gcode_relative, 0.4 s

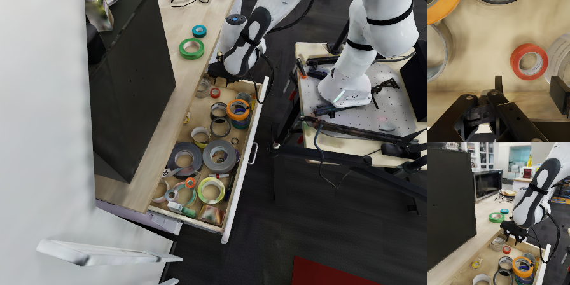R 505 -39 -63, 13 -2 -99, 98 -16 13, 49. Camera 479 715 798, 4 -45 -89, -100 -8 0

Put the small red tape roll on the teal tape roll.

G91 G1 X-2.0 Y-0.2 Z-17.2 A-0.1 B0.1 C0.2 S48.9
